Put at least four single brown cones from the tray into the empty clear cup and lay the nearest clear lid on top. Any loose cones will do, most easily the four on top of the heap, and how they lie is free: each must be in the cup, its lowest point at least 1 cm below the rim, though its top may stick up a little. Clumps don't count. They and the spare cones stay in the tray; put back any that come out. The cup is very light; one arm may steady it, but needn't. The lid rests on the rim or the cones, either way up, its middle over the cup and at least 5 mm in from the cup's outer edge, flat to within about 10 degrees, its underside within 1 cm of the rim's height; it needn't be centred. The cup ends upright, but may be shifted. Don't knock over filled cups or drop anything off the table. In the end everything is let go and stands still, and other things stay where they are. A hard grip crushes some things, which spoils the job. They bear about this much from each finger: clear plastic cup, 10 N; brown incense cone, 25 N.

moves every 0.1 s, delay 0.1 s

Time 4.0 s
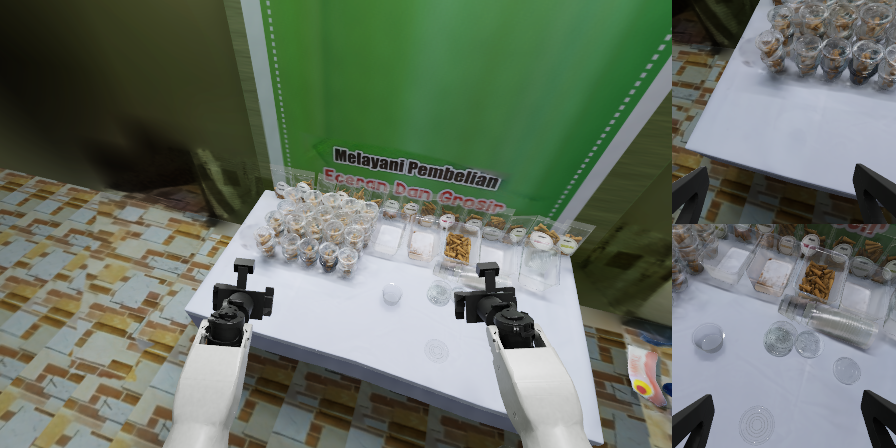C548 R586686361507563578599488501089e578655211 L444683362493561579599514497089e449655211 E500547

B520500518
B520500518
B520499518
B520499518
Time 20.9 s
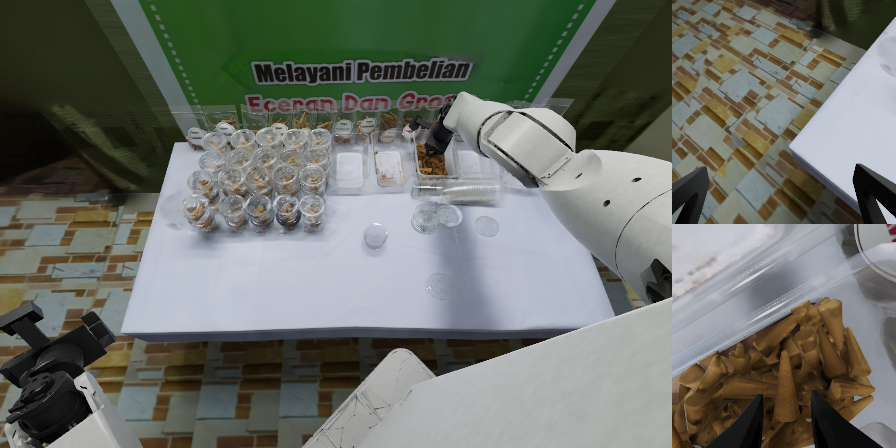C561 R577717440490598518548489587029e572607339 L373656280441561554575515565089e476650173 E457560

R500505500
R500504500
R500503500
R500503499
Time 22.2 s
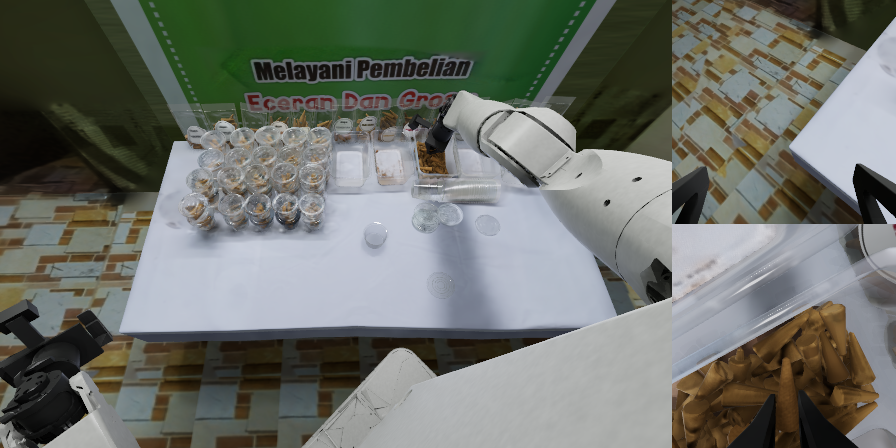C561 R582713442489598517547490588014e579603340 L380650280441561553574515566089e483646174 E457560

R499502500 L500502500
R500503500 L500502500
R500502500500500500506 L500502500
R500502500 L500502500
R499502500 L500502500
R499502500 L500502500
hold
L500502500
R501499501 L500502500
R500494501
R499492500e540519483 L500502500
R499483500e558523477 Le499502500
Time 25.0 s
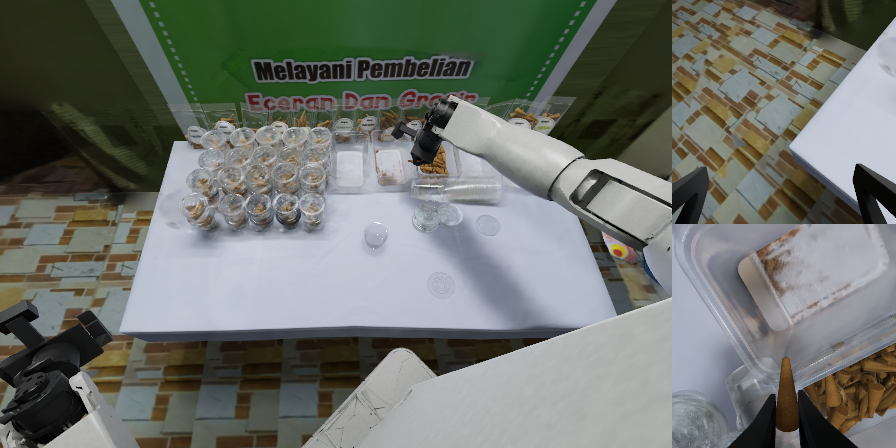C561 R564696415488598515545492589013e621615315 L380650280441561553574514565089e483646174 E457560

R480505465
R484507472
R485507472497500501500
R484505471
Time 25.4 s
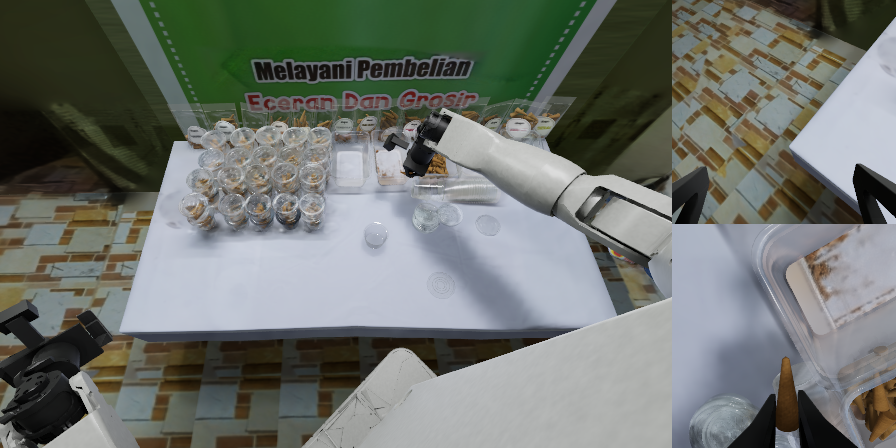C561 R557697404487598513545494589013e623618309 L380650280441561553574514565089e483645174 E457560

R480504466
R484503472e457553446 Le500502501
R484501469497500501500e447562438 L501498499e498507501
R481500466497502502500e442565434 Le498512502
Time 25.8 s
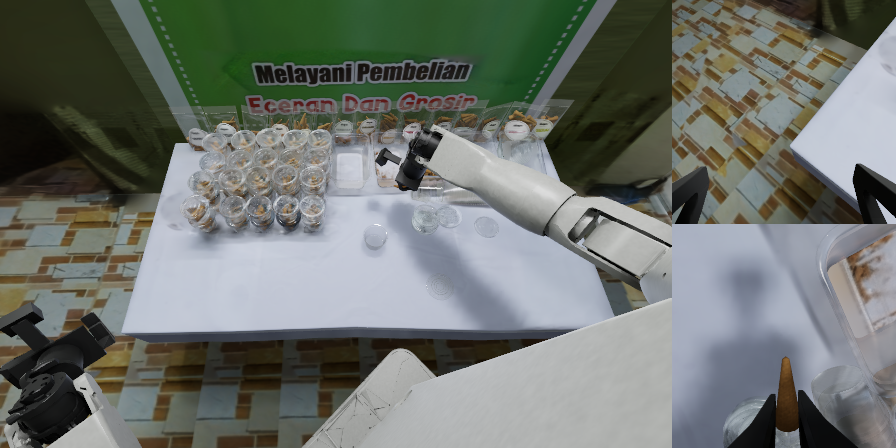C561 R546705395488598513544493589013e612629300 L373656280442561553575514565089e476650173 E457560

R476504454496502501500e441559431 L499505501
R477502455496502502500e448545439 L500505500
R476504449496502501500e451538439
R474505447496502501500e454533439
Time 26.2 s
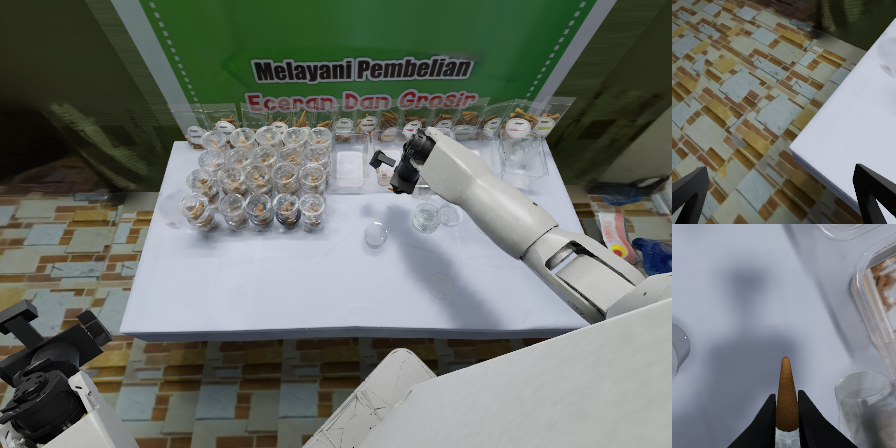C561 R547698389487598512543495590013e608635289 L380650280441561553574514566089e483646174 E457560

R471506445497501502500e457528441
R476506456497501502500e463521452
R476508457497501502500e468517456
R478509463498501502500e474512463
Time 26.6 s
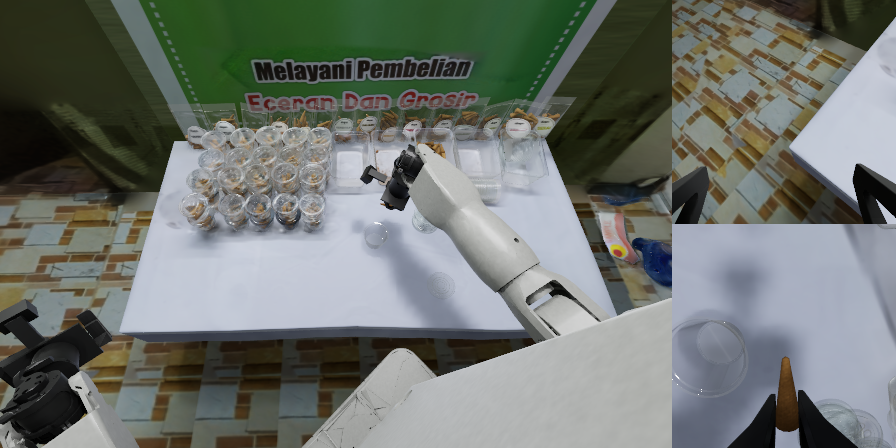C561 R540699376487599510544497590013e596643274 L380650280441561553574514565089e483646174 E457560

R481508469
R490506482
R496507488e479506482
R498509491499500500500e471506480
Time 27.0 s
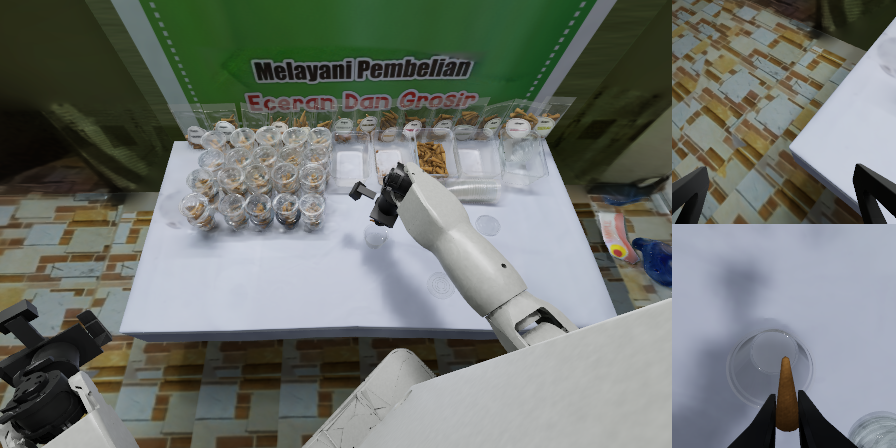C561 R534701366485599509544498590013e589645264 L380650280441561553574514565089e483646174 E457560

R490511486
R482510484498499503500
R490507491e475503485 L499502500
R499507497e473503487 L500502500
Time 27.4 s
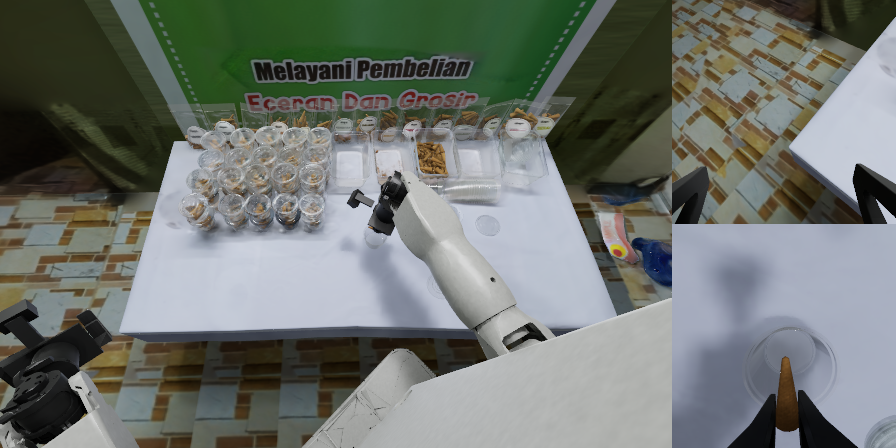C561 R532704362485599508543500590013e581647258 L380650280441561553574514565089e483646174 E457560

R497508498 L500502500
R490509494 L500502499
R495509497e484502494 L500502500
R499507499e483501494 L500502500
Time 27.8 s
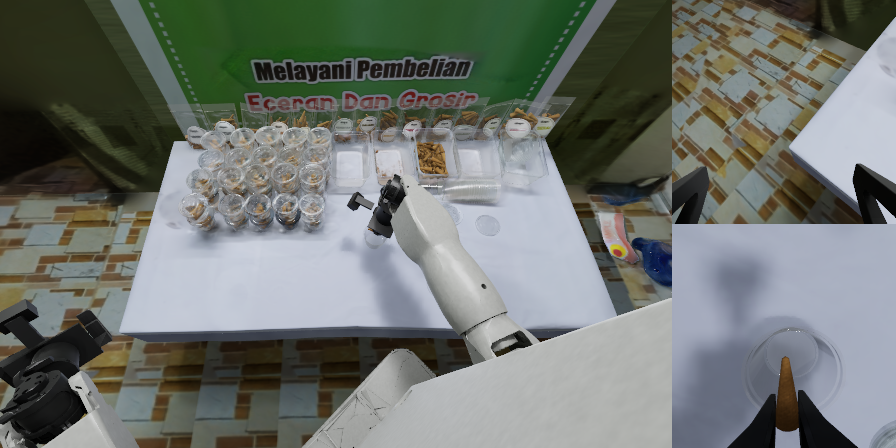C561 R532706361485599508543499590013e575647255 L380650280441561553574514565089e483646174 E457560

R498504499
R496502498
R498502500 L499502500
L499502500
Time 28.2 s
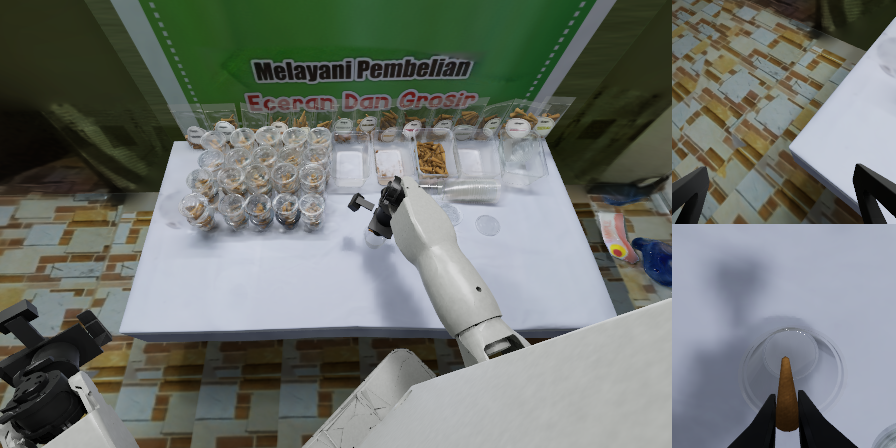C561 R532707361485599508544499590013e571647254 L380650280441561553574514565089e483646174 E457560

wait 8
L501502500
R500506502
R500510505499501500500
R499515504
R500515503
R500514500
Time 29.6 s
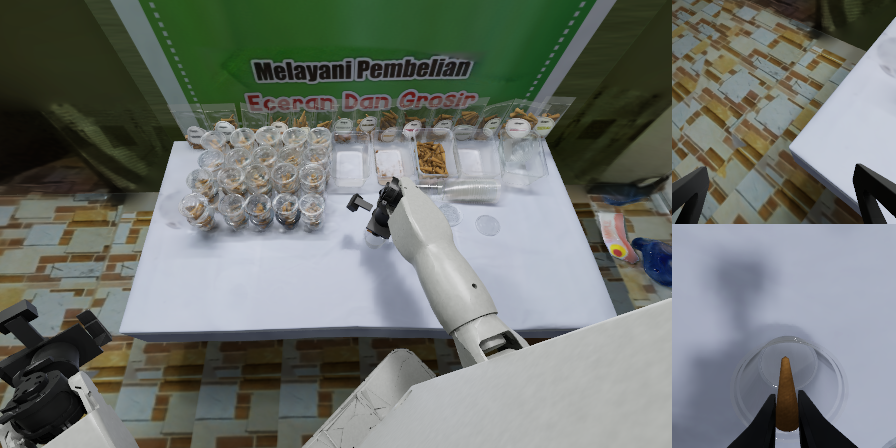C561 R532711363485599508544500590013e570647255 L380650280441561553574514565089e483646174 E457560

R500510498e493501497
R501509499e493501498
R500508500
R499509500
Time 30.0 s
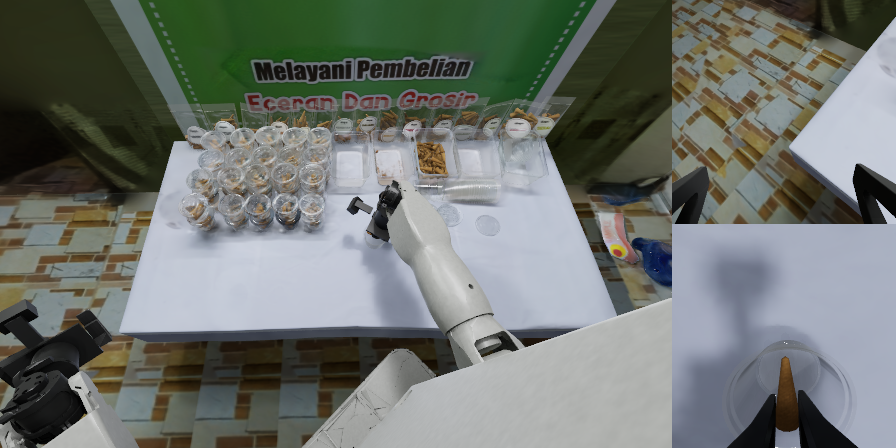C561 R532714362485599507545500590013e567646255 L380650280441561553574514565089e483646174 E457560

R501510500
R501508500
R501506500500500500514
R500504500500500500508
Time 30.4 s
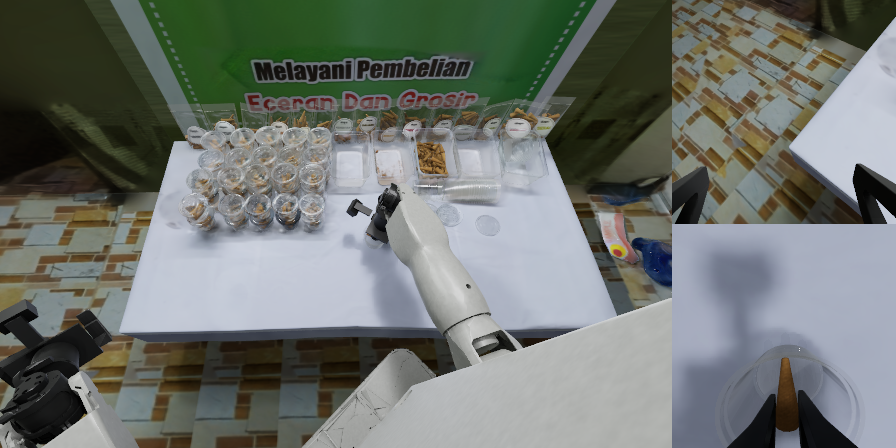C561 R532717362485599507545500590013e567646255 L380650280441561553574514565089e483646174 E457560

R501503500
R501503500
R501502500
R501502500
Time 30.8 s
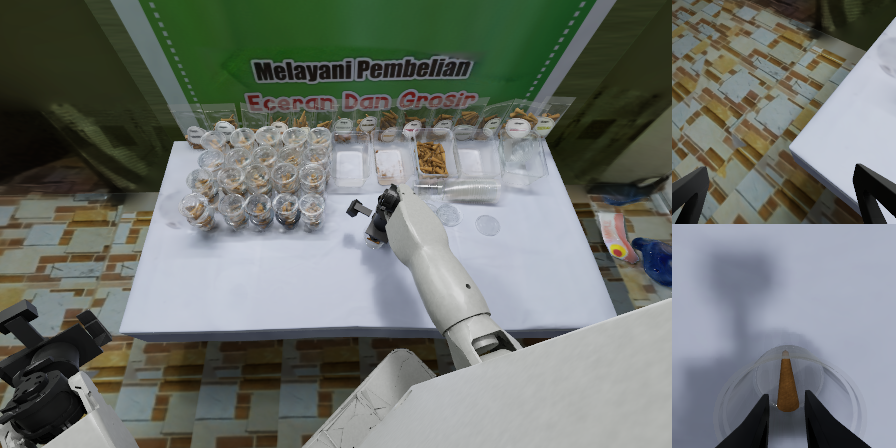C561 R532717362485599507544500590021e567646255 L380650280441561553574514565089e483646174 E457560

R501502500
R500502500
R500502500
R500502500
R500502500
R500502500
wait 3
R500491500
R500480500
R503464502
R503455504
R518460519
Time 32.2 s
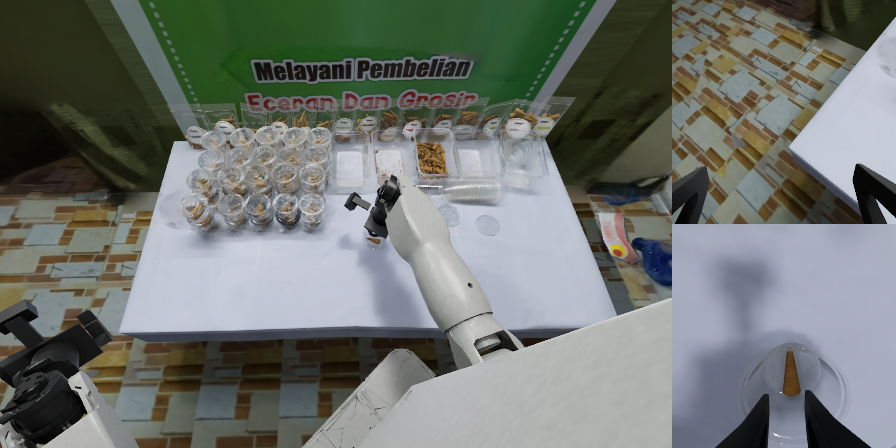C561 R529707363483598506544502590021e568646256 L380650280441561553574514565089e483646174 E457560

R530469533502500498500
R535484539502500496507
R531493538501500496507e501499530
R523499534e494498527
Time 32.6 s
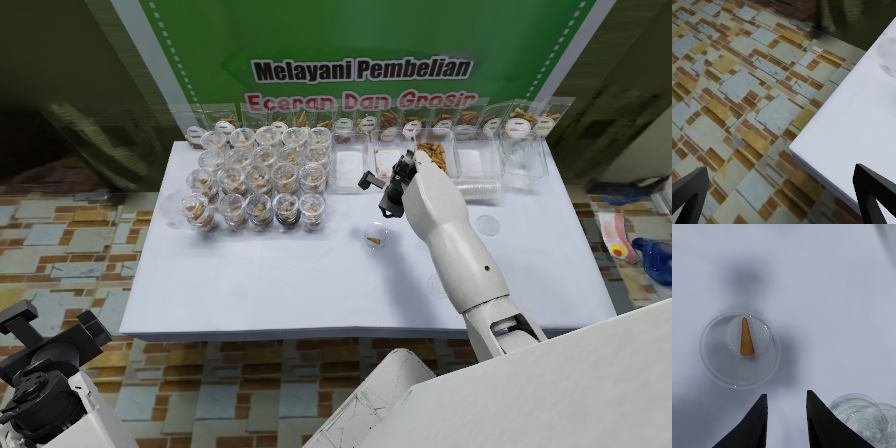C561 R541697373487599508545499589025e574646264 L380650280441561553574514565089e483646174 E457560

R508500519 L499502500
R510501518
R518501524500499499500
R526501532501499497500
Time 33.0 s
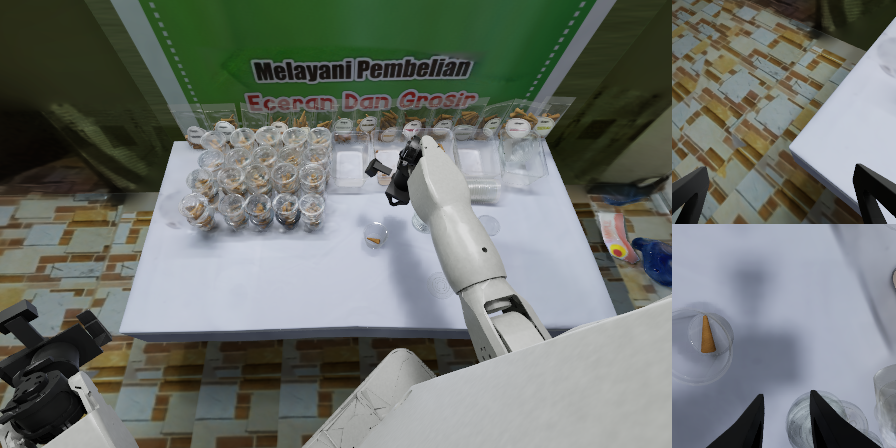C561 R545697382487599507544499590027e573645272 L380650280441561553574514565089e483646174 E457560

R520498525e498498520
R517497525e497497520
R515500525500500499500
R519502529
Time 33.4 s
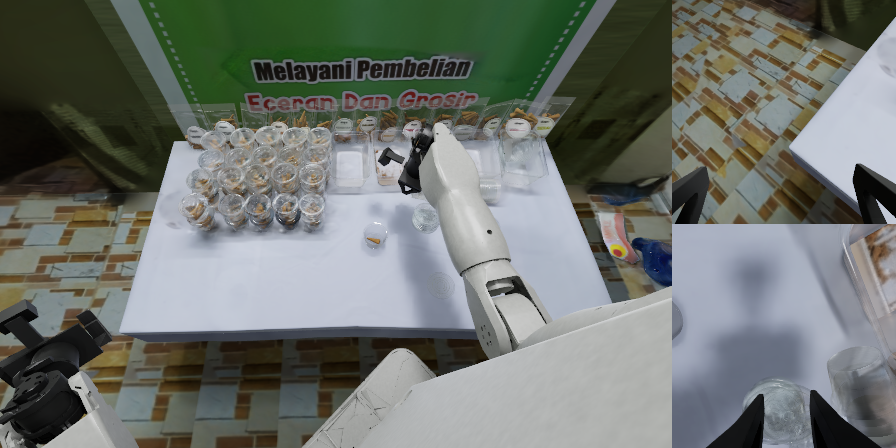C561 R554697391489599508544498590027e574644280 L380650280441561553574514565089e483646174 E457560

R517498523
R520496526501500498500
R520499528
R522501532500499498500
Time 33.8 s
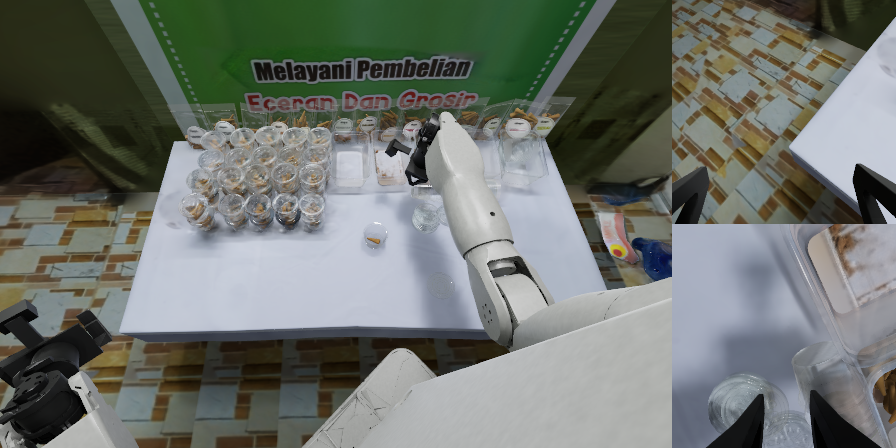C561 R560697400491599507544498590027e575641288 L380650280441561553574514565089e483646174 E457560

R516497524
R519496524
R521499527501500499500
R524502531e513487531
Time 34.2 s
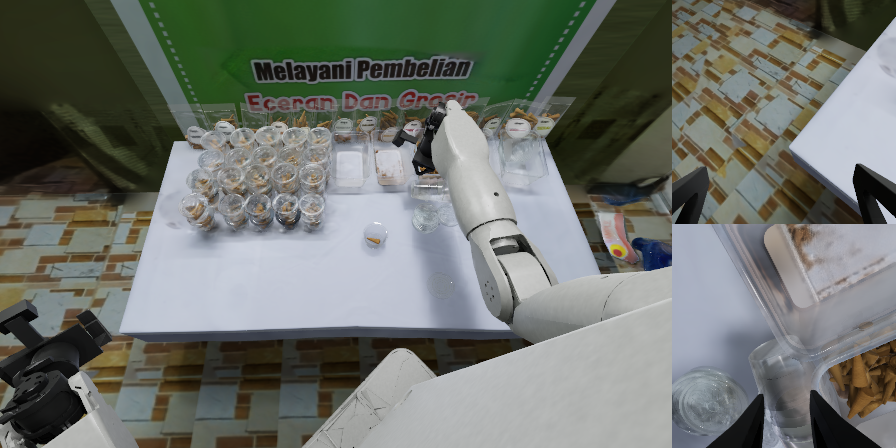C561 R567697409492599507543497590027e577637297 L380650280441561553574514565089e483646174 E457560

R518497524e513490522
R522496525501499497500
R522500528501499497500
R520502528
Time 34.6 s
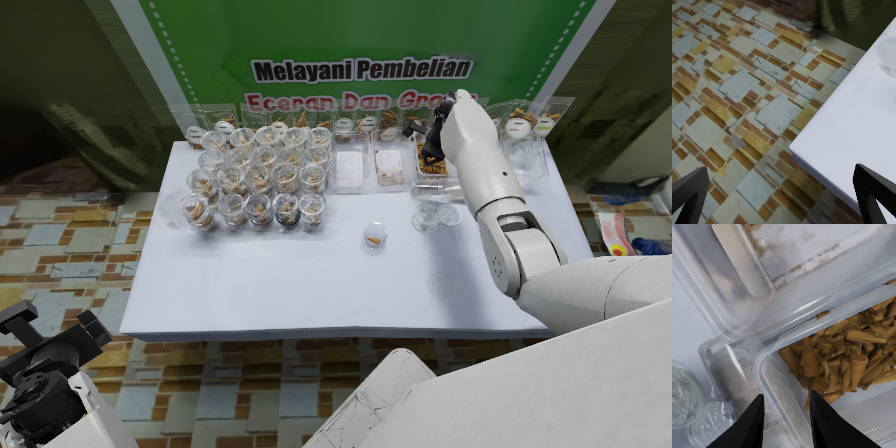C561 R574697419494600508543496590027e580633307 L380650280441561553574514565089e483646174 E457560

R519504527
R518506526
R514508522500500499500
R509505512
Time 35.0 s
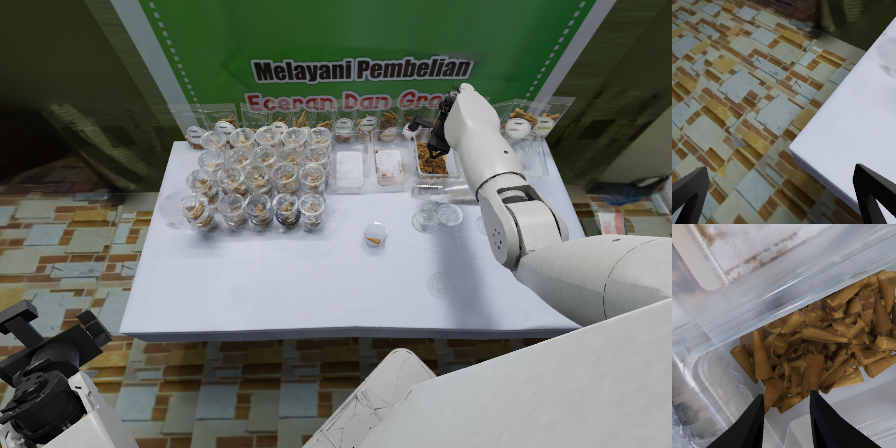C561 R581700428495600508542495591027e580626317 L380650280441561553574514565089e483646174 E457560

R506506508
R504509507
R504511505
R503508505
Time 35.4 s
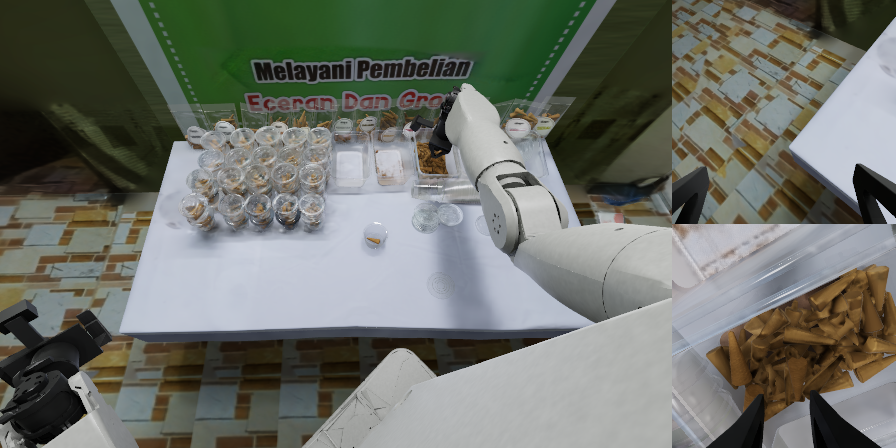C561 R583704431496600507542495590027e579622322 L380650280441561553574514565089e483646174 E457560

R504506505
R503505505
R502506504
R501507503
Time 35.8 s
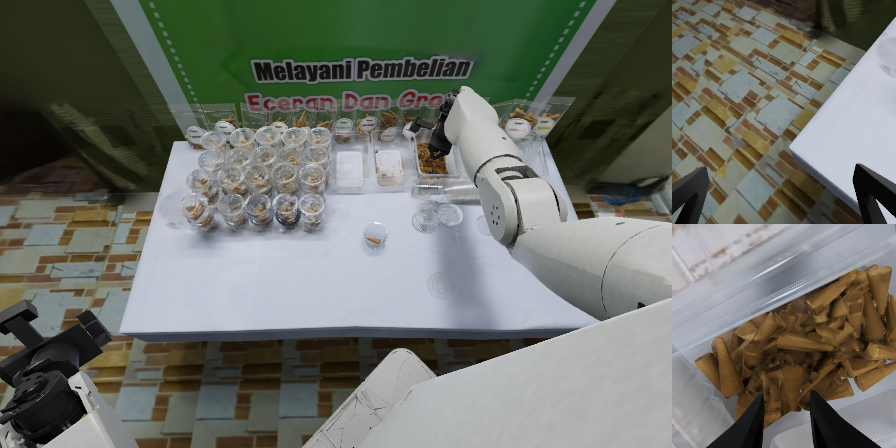C561 R583706432496600507542495590027e579620324 L380650280441561553574514565089e483646174 E457560

R501505502
R502502501
R503500502
R503500502
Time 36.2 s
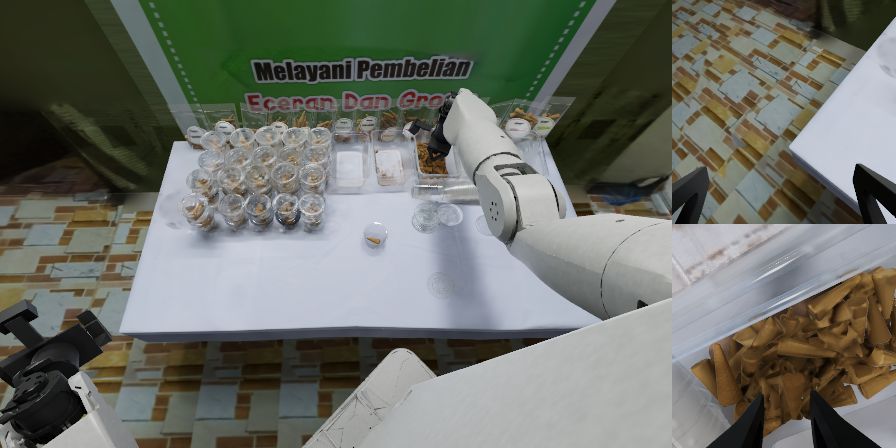C561 R583708432496600507543495590027e578619325 L380650280441561553574514565089e483646174 E457560

R503500502
R502500502
R502500502
R501501501
hold
R500502499
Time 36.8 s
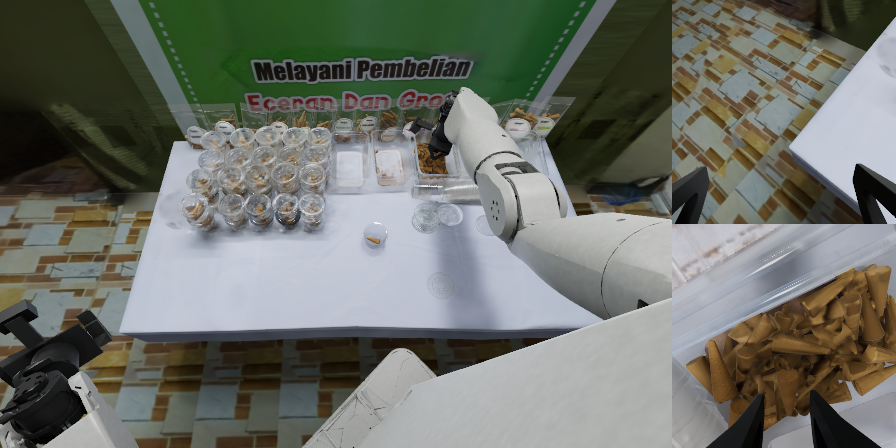C561 R583707433496600508542495590028e578619326 L380650280441561553574514565089e483646174 E457560

R500502500
R500503499
R500502499
hold
R500503499
R499502500
hold
R500506500500498500500
R500511501
R500511501500498499500
R500507502
R500506503
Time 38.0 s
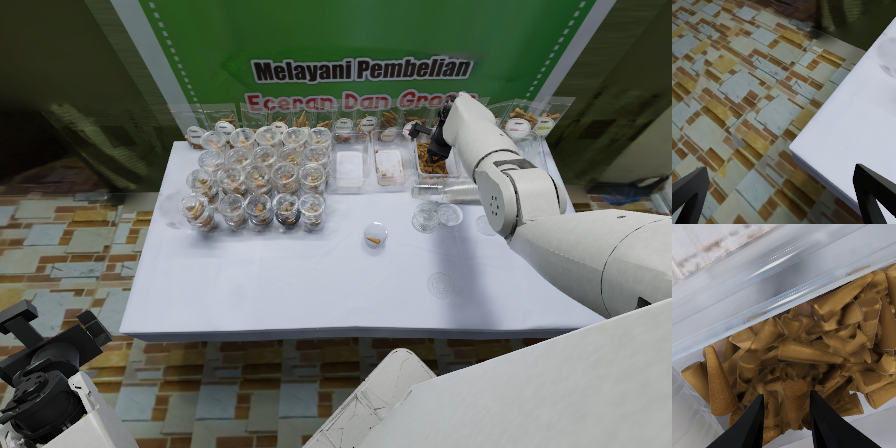C561 R583711432496600507540495591028e578617327 L380650280441561553574514565089e483646174 E457560

R501506504
R502507503500499500500 L500502500
R501504503500499500495
R501502503500500500495
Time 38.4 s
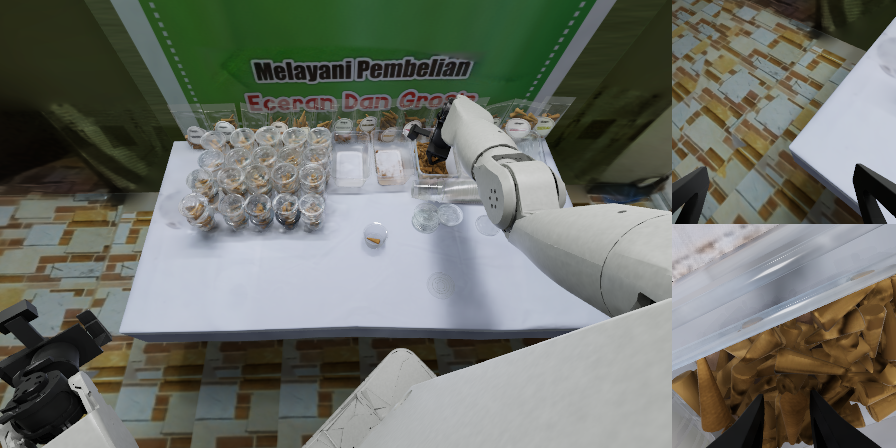C561 R583714432496600507539495592027e577615330 L380650280441561553574514565089e483646174 E457560

R501501502501500500492
R501501501501500500492
R501502500500500500492
R501502499500500500493
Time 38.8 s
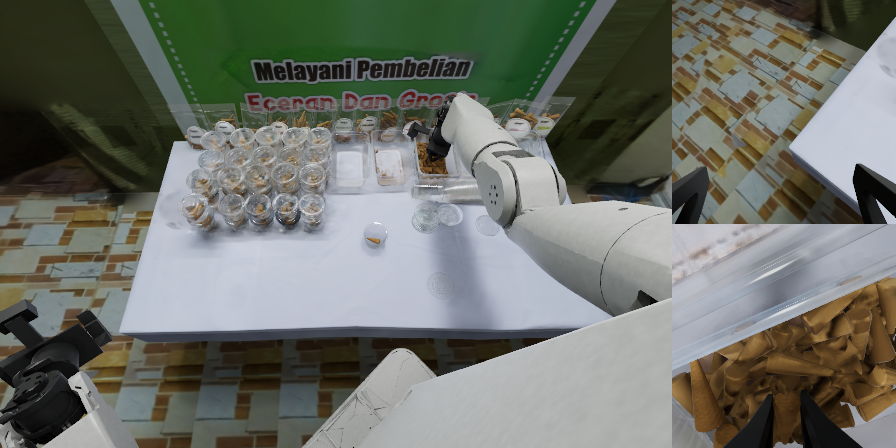C561 R583712434496600508539494592016e577614331 L380650280441561553574514565089e483646174 E457560

R501503499500500500495
R500503499500500500495
R500502499499500500495
R500502500500500500506
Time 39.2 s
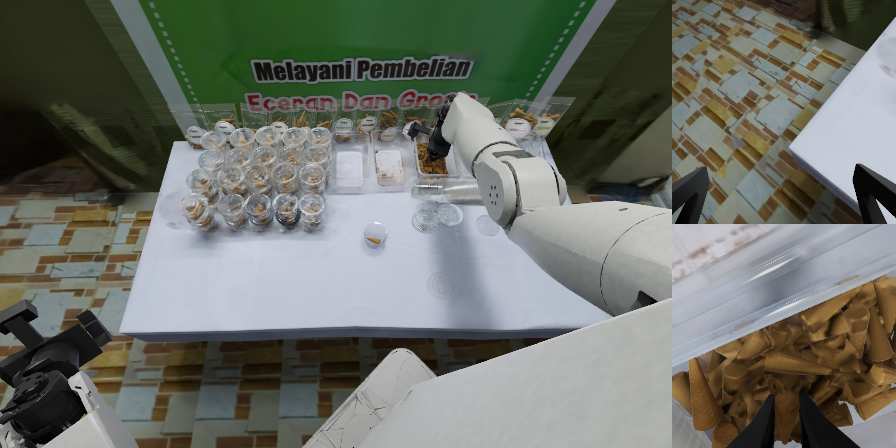C561 R583713434496600508539494592015e577614330 L380650280441561553574514565089e483646174 E457560

hold
R500502500
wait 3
R500492500
R500482500
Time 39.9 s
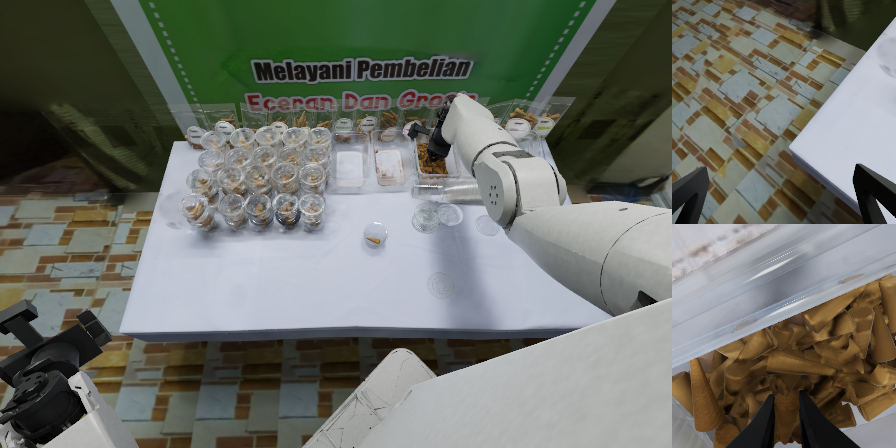C561 R583712434496600508539494592015e577615330 L380650280441561553574514565089e483646174 E457560

R501471500
R501469498
R493475487
R485483477
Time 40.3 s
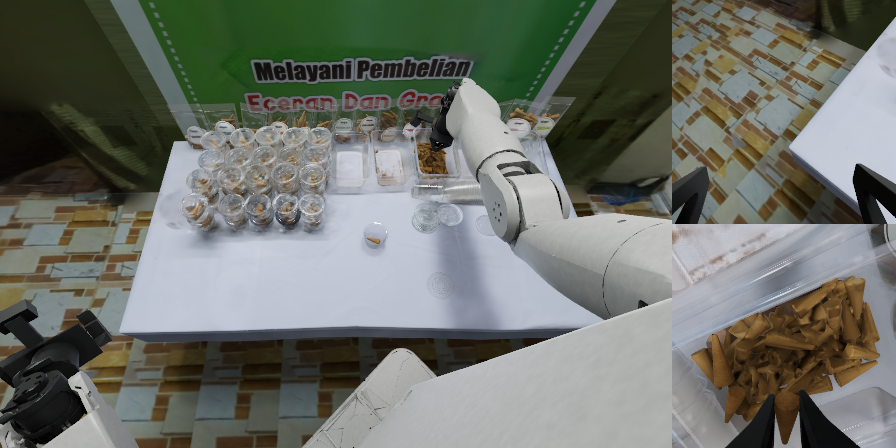C561 R583699434495599509539493592015e579620324 L380650280441561553574514565089e483646174 E457560

R483495474
R481506470498499501500
R479507468
R476505467499500502500e505522468
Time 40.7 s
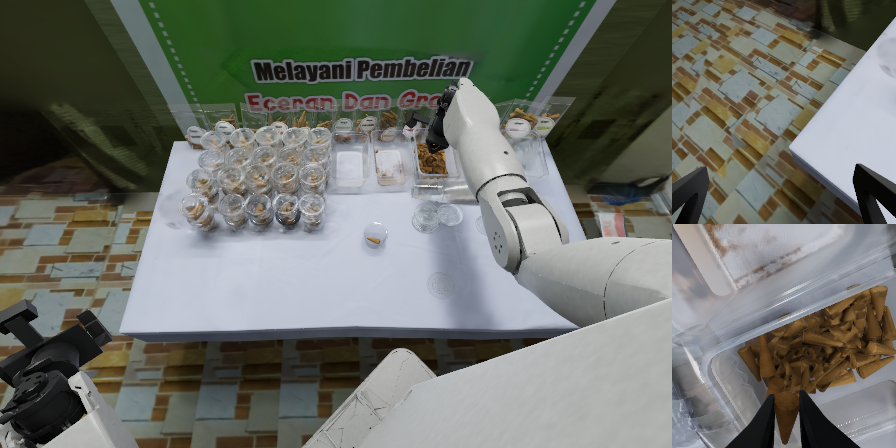C561 R577695427495599509539494592015e580628315 L380650280441561553574514565089e483646174 E457560

R484506477e505514479
R486507476
R485505474
R477503469500500502500
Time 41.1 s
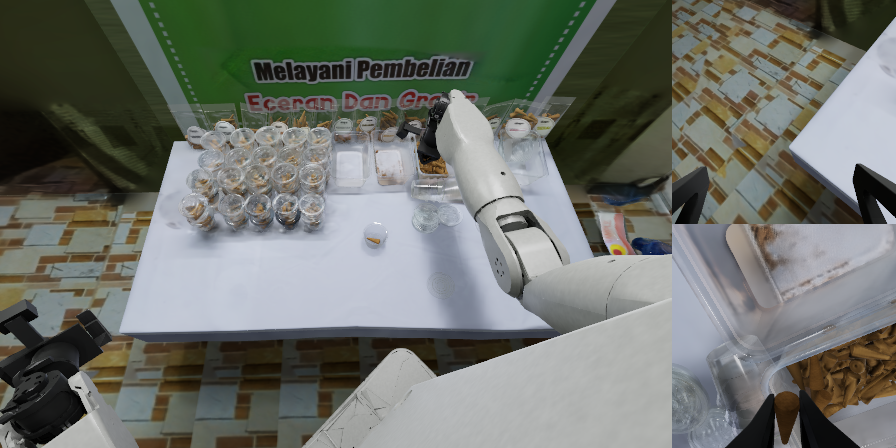C561 R569696417493599509539495592015e581634304 L380650280441561553574514565089e483646174 E457560

R483507476
R483509474
R481506473e504511477
R477504469499500502500e504512473
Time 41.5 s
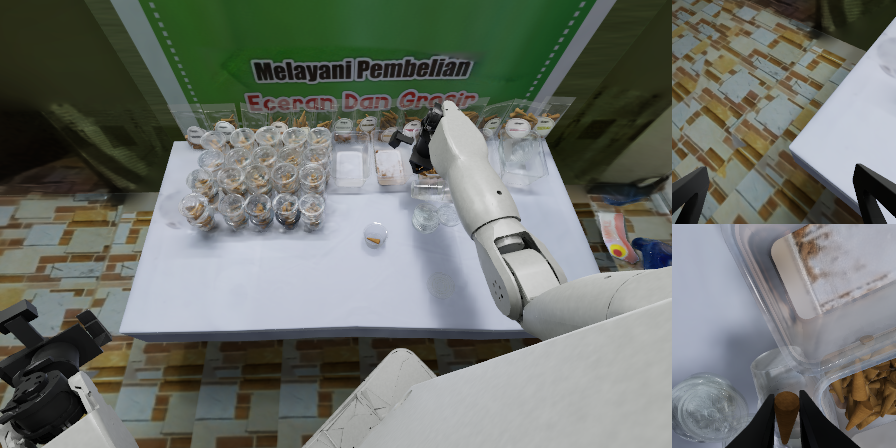C561 R562696408492599509539495592015e580638296 L380650280441561553574514565089e483646174 E457560

R484507477
R485508476
R482505473
R477503468500500502500 L501502499
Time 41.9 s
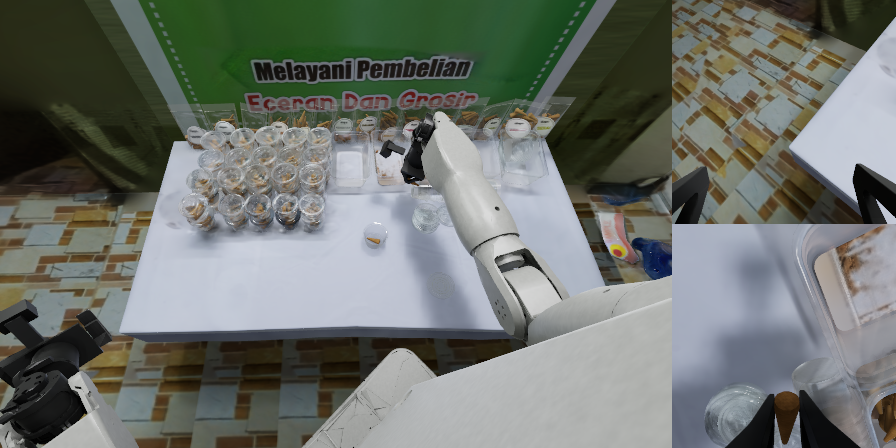C561 R556697399490599508539496592015e581641288 L380650280441561553574514565089e483646174 E457560

R481507475
R482508474
R482505473
R478503469499501502500
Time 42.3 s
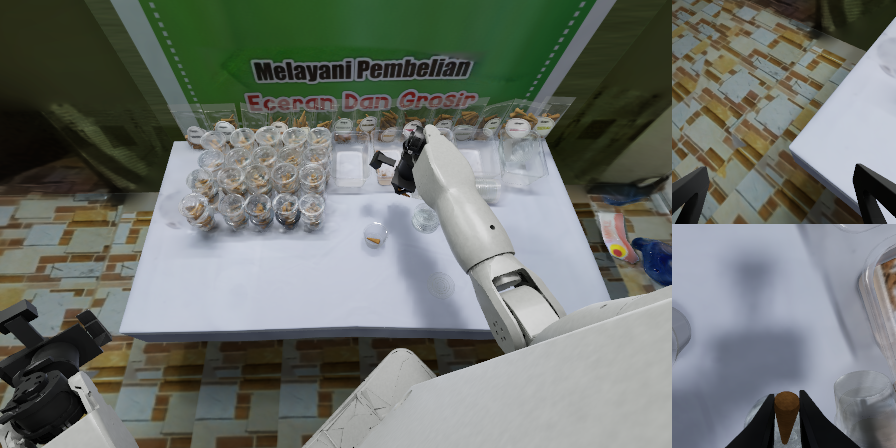C561 R548698390488599508538497592015e579643280 L380650280441561553574514565089e483646174 E457560

R483506476e485507478
R482507474e483506477
R479505472499500502500
R477503470
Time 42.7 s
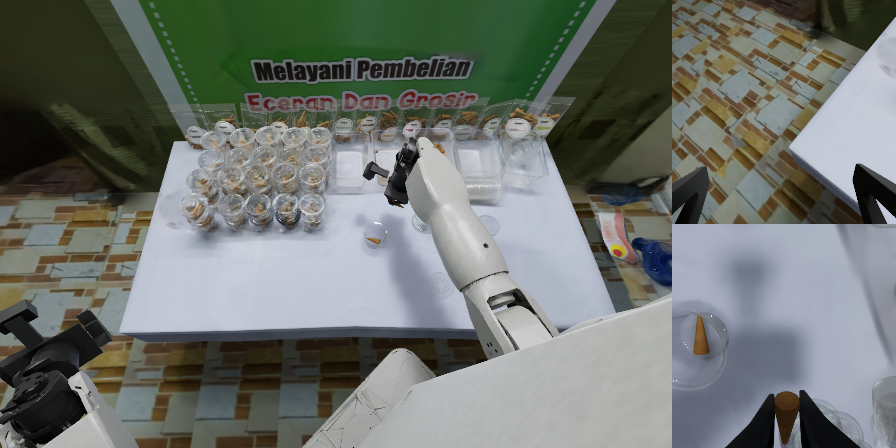C561 R542698381487599508539498592015e575645272 L380650280441561553574514565089e483646174 E457560

R477508468
R481510472499500501500
R484510476
R492506486e490502485
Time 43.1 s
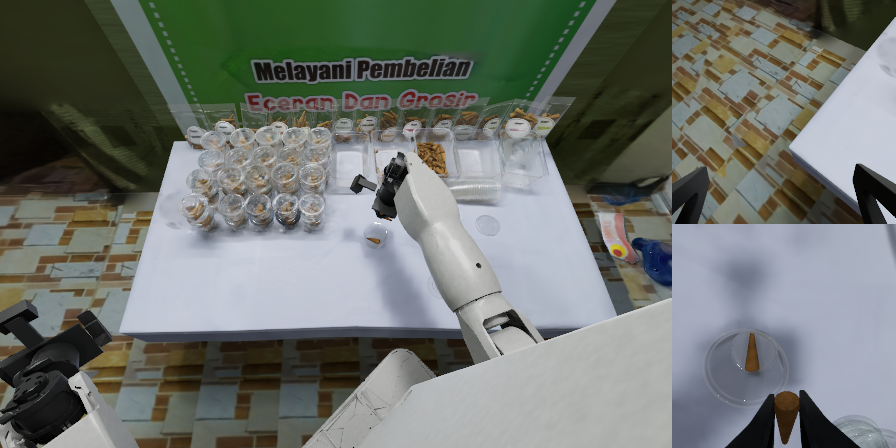C561 R534700371485599506538500593015e572646264 L380650280441561553574514565089e483646174 E457560

R494507490e490502488
R493510491
R493511491
R494509492
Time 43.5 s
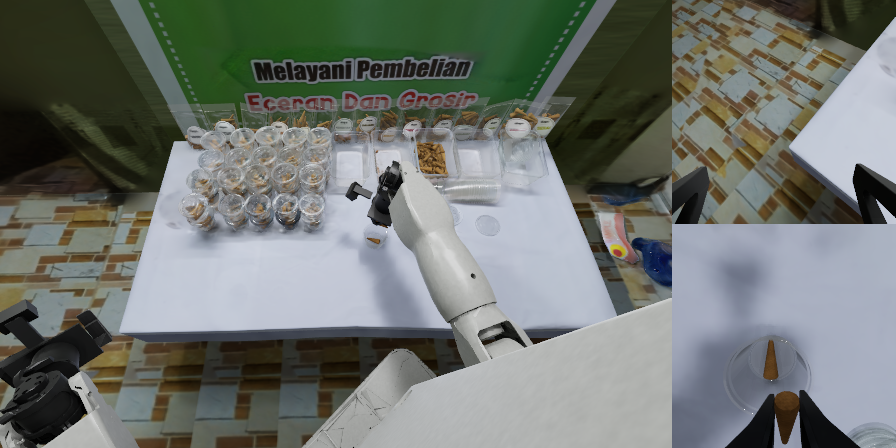C561 R531702367485599507538500592015e569646259 L380650280441561553574514565089e483646174 E457560

R496508493
R497509494
R498510496
R499511497
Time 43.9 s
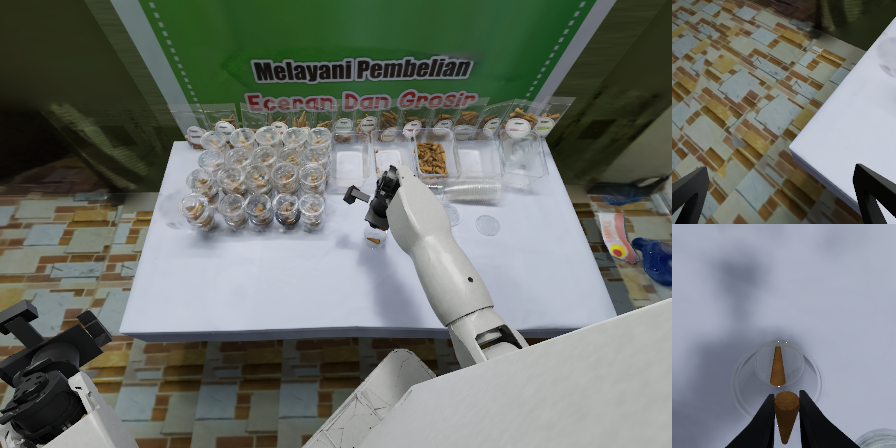C561 R530704365485599507539499592015e568646257 L380650280441561553574514565089e483646174 E457560

R498511497
R498508497
R498504498
R499502499
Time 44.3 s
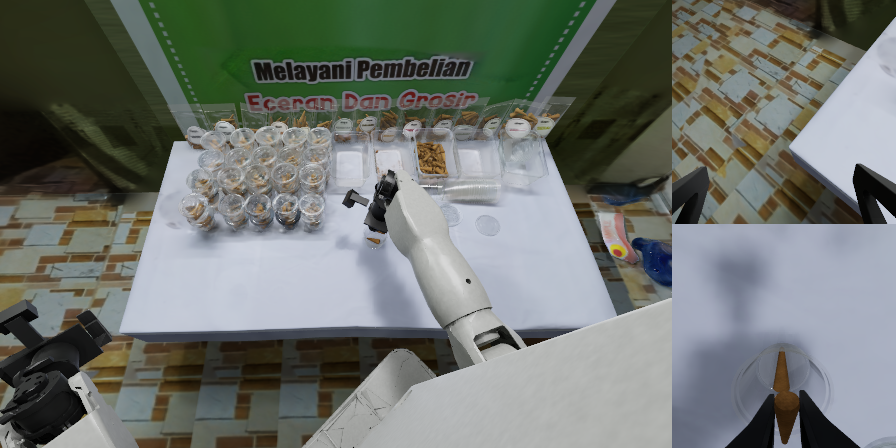C561 R529707364485599507538499592015e567646257 L380650280441561553574514565089e483646174 E457560

R499502499
R499502499
R499502499
R499502499
R499502499
R500502500
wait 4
R500509500500500501500
R500516499
R501518498
R499514498
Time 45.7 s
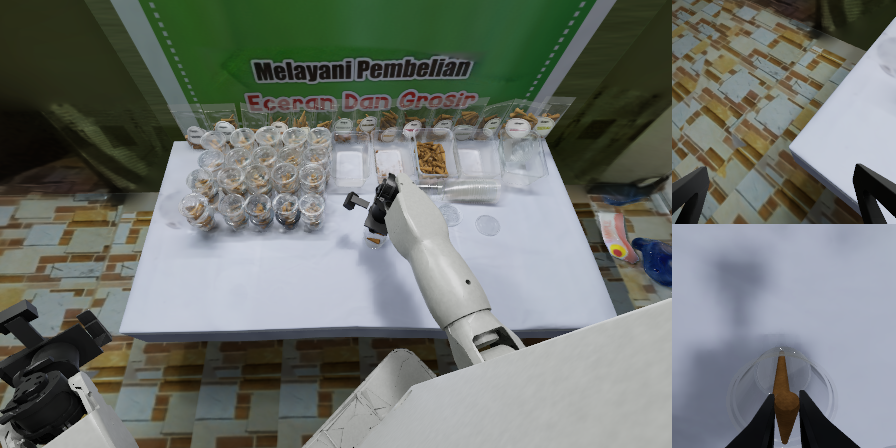C561 R529710364484598507538500592015e567646257 L380650280441561553574514565089e483646174 E457560

R499511499
R500510500
R500510500e505502501
R499509500e506502502
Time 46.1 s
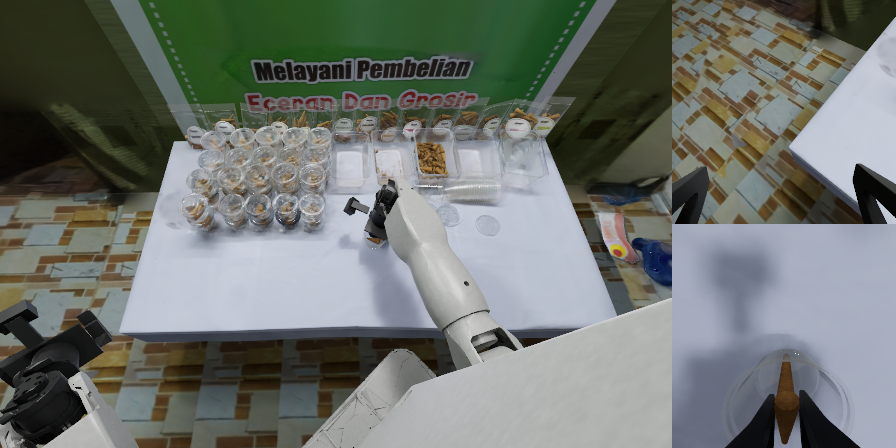C561 R530714363484599506538500592015e566646256 L380650280441561553574514565089e483646174 E457560

R501508500
R503506502501501500514
R502505502501501500506
R502503501
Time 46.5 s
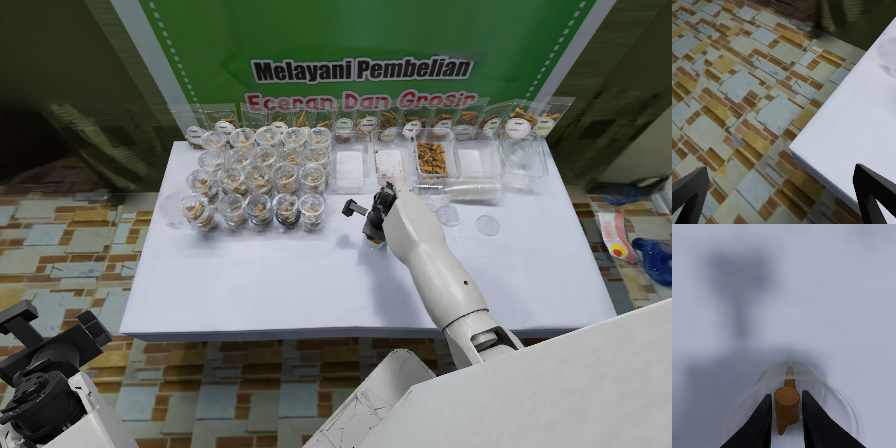C561 R529716364483598507538500592021e567646257 L380650280441561553574514565089e483646174 E457560

R501502500
hold
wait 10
R500490500
R500479500
